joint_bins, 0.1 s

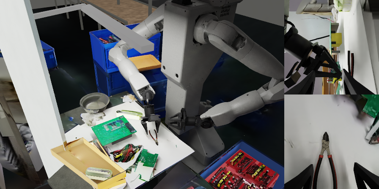R joints -47 -30 93 108 -61 -45 -18, 370 145 49, 19 53 -83, 94 -34 1, 59. L joints -48 41 -17 -116 -77 -1 -30, 247 150 70, 80 -60 -5, -4 3 -100, 40. Camera 959 907 964, -46 -68 -56, -83 56 0

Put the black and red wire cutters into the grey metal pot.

128 128 128 128 128 128 128 170 128 128 128 128 128 128 128 113
